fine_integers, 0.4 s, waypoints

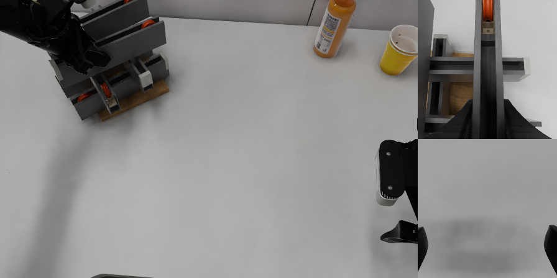R 249 -275 106, -1 25 -97, 100 -7 -3, 98. L 449 206 158, 31 -46 -83, -77 -63 6, 21. Camera 25 -23 687, 47 5 -88, 10 -100 0
24879,-27514,10559,-21500,-20041,-2481,9821,44855,20604,15807,24985,-11606,7120,2100

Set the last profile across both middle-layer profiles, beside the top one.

24879,-27514,10559,-21505,-20031,-2467,9900,45493,20827,16103,24975,-11717,7693,0
